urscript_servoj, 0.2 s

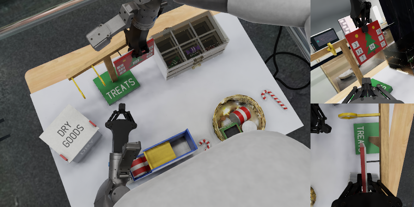R joints 77 26 -97 -67 21 27 61, 479 -74 226, -3 25 -97, 99 13 0, 10. L joints 4 12 45 -56 22 -44 35, 379 15 139, 88 -47 13, -40 -85 -35, 0. Camera 123 31 1012, 24 -12 -96, -44 -90 0
servoj([1.3390, 0.4506, -1.7012, -1.1715, 0.3595, 0.4795, 1.0682]) # right
rq_move(220) # right
servoj([0.0743, 0.2131, 0.7929, -0.9739, 0.3840, -0.7701, 0.6161]) # left
rq_move(255) # left

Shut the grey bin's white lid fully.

servoj([1.3347, 0.4451, -1.7028, -1.1650, 0.3580, 0.4763, 1.0639]) # right
rq_move(255) # right
